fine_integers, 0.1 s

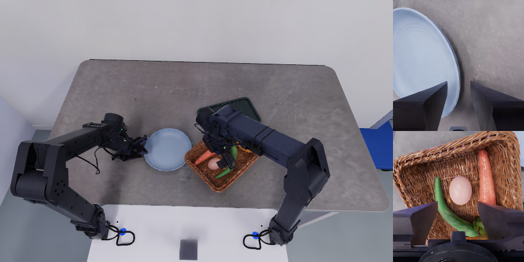R 242 -92 103, -1 0 -100, 88 48 -1, 59. L 280 197 37, 14 -48 -86, -26 82 -50, 27. Camera -112 -18 858, 53 0 -85, 3 -100 1
24210,-9209,10335,-16017,-26950,105,5865,28049,19655,3724,-4417,29375,-7960,2706

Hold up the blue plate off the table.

24193,-9215,10335,-15997,-26949,112,5750,28238,19420,2785,-4621,29321,-7827,2562
